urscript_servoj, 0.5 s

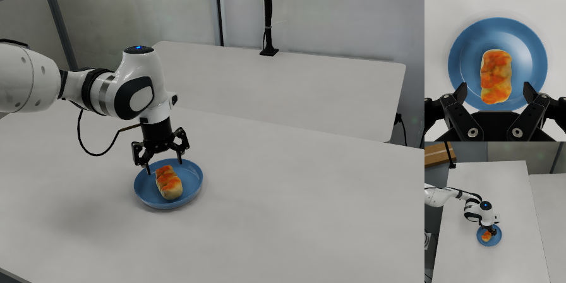R joints 6 15 -7 -109 2 124 -55, 611 0 79, 0 0 -100, 81 -58 0, 88. Camera -23 -612 761, 67 47 -57, 52 -85 -10
servoj([0.1132, 0.2542, -0.1179, -1.9079, 0.0314, 2.1723, -0.9640])
rq_move(0)

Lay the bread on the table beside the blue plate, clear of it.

servoj([0.1060, 0.2963, -0.1091, -1.9457, 0.0364, 2.2512, -0.9656])
rq_move(1)
